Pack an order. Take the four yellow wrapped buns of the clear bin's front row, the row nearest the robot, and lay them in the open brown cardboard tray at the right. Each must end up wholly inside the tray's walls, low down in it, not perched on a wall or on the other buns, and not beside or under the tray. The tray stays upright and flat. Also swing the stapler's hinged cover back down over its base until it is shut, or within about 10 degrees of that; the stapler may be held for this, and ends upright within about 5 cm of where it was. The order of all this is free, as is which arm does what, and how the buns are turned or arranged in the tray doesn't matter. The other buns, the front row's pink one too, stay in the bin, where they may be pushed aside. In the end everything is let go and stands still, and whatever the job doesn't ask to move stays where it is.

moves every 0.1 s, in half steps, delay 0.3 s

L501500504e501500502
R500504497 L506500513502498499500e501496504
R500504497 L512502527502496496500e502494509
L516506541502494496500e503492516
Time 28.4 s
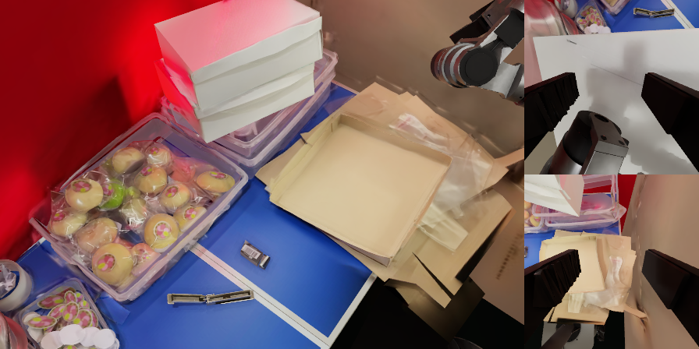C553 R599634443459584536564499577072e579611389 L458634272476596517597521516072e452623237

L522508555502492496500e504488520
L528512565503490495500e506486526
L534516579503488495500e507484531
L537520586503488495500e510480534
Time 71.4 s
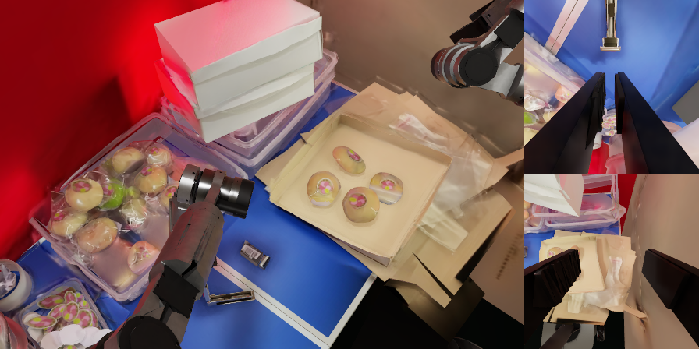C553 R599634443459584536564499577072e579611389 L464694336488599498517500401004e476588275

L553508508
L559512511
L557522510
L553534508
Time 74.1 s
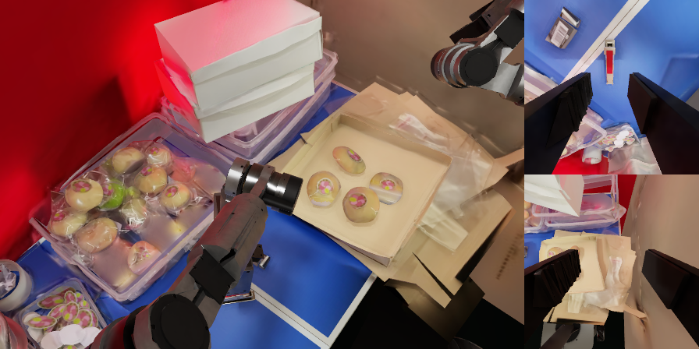C553 R599634443459584536564499577072e579611389 L485693339490599498517500402040e482585279

hold
hold
hold
hold
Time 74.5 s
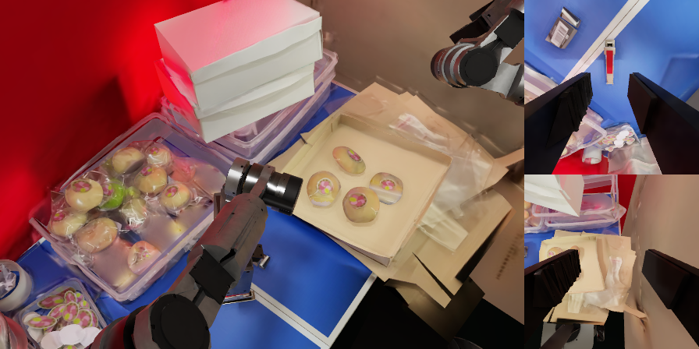C553 R599634443459584536564499577072e579611389 L485693339490599498517500402040e482585279

hold
hold
hold
hold
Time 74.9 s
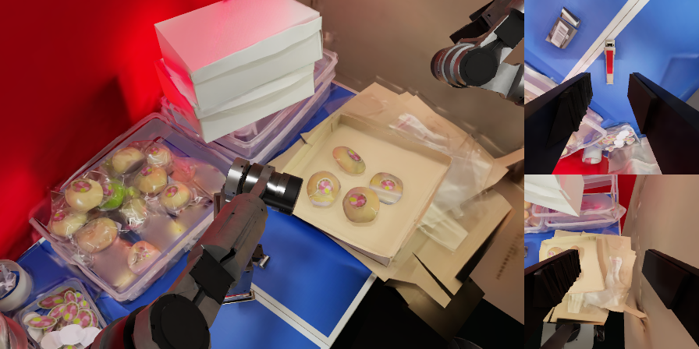C553 R599634443459584536564499577072e579611389 L485693339490599498517500402040e482585279

done
